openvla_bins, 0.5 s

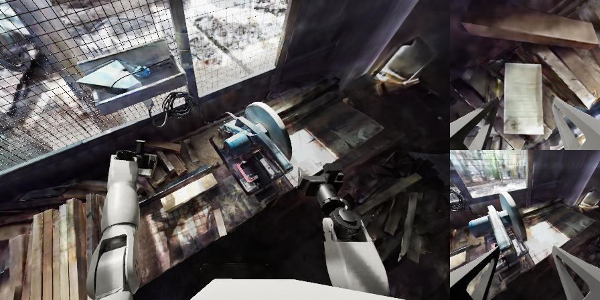R 313 72 650, 0 -60 80, 100 0 -1, 89. L -420 66 968, 1 12 99, 100 9 -2, 87. Base. Camera 949, -1 -54 -84

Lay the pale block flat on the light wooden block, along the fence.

128 128 128 128 128 128 253 128 135 142 128 128 129 249 128 128 128
